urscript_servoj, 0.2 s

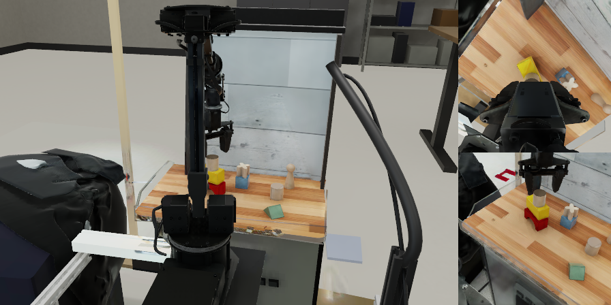R joints 11 11 18 2 61 -34, 313 48 108, 2 0 -100, 68 -74 1, 48. Camera -488 -131 451, 90 16 -39, 18 -98 1
servoj([0.1885, 0.1878, 0.3185, 0.0326, 1.0635, -0.5991])
rq_move(35)

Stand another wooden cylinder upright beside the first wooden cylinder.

servoj([0.1976, 0.1868, 0.3228, 0.0340, 1.0603, -0.6020])
rq_move(31)
